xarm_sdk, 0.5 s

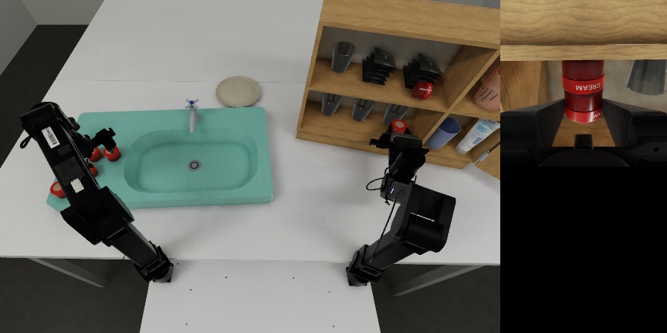R 422 -449 130, 97 -23 4, 23 97 1, 46. L 269 471 159, 31 -3 -95, -57 79 -21, 68. Camera -193 29 837, 54 1 -84, 1 -100 0
right.set_servo_cartesian([421.6, -448.7, 130.0, 12.0, 87.4, -1.1])
right.set_gripper_position(444)
left.set_servo_cartesian([269.1, 470.9, 159.4, -167.7, 13.2, -141.3])
left.set_gripper_position(658)

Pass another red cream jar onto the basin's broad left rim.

right.set_servo_cartesian([338.5, -408.3, 148.6, -23.5, 85.3, -34.0])
right.set_gripper_position(336)
left.set_servo_cartesian([263.4, 328.0, 201.6, -163.3, 27.6, -169.9])
left.set_gripper_position(662)
